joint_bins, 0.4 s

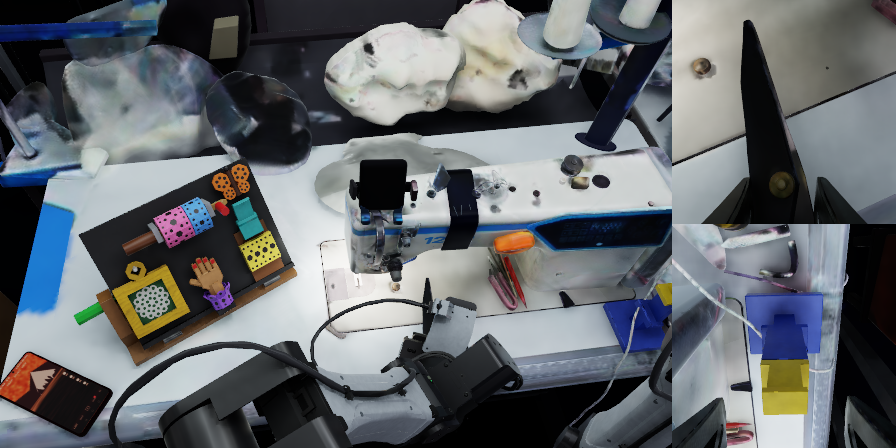R joints -45 98 91 -82 0 46, 219 -432 166, 1 -1 -100, -100 2 -1, 60. L joints -69 91 40 -4 -35 -34, 213 -76 51, 70 -22 -67, -37 -92 -9, 31. Camera -95 109 820, 58 -7 -81, -13 -99 0

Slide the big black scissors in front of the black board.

128 128 128 128 128 128 157 148 72 83 132 152 186 32
